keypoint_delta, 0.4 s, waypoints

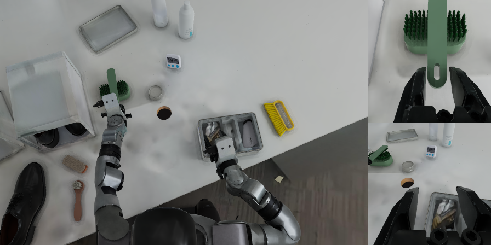R 83 848 258, -30 36 88, 95 0 32, 44. L -263 994 414, -20 65 73, 97 0 26, 26. Camera 1066, -1 94 33, 100 1 0

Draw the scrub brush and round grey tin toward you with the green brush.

R500500500500500500500500500 L503504495475500494525499508
